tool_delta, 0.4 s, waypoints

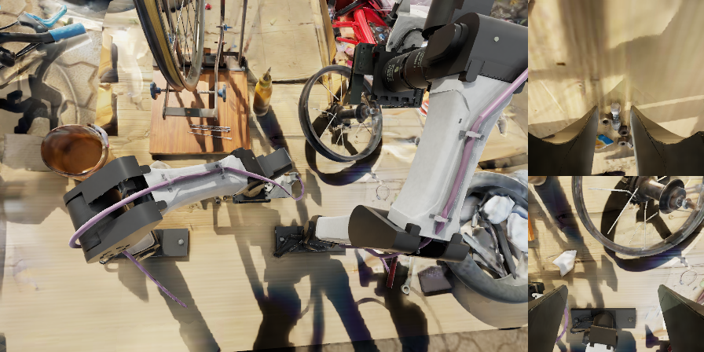R 269 425 288, -1 88 48, 100 1 1, 87. L 18 715 141, 13 99 1, 5 0 -100, 30. Camera 712, 12 96 26, 99 -12 0

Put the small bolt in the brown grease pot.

R500500500 L498500505500500500470
